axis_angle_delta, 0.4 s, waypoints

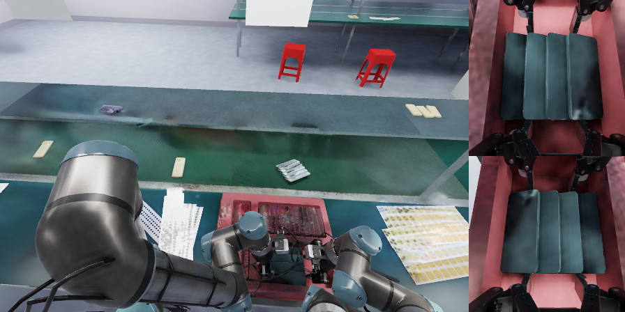R 238 -192 25, 8 27 -96, 100 0 8, 61. L 237 -45 20, 0 -24 -97, -100 1 0, 62. Camera -69 62 895, 70 5 -71, 7 -100 1

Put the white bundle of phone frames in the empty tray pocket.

right position: -0.1 -0.1 0.0; rotation: 0.95 -0.10 0.28 0.2; gripper: 6.1
left position: 0.0 0.3 1.1; rotation: -0.87 -0.34 -0.36 0.2; gripper: 6.1
